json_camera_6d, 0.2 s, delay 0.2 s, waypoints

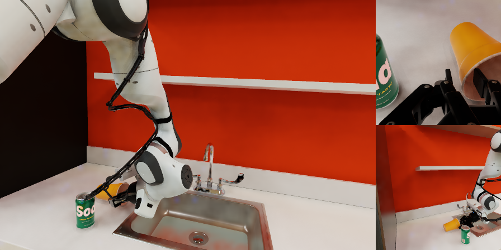R -270 273 743, -79 34 51, 50 -12 86, 35. Camera 437, 5 -99 -15
{"arm": {"position": [-0.270, 0.273, 0.743], "rotation": [-0.357, -0.931, 0.076, 0.503, -0.123, 0.856], "gripper": 0.035}}

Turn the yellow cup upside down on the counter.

{"arm": {"position": [-0.238, 0.258, 0.721], "rotation": [-0.429, -0.897, 0.110, 0.496, -0.132, 0.858], "gripper": 0.035}}
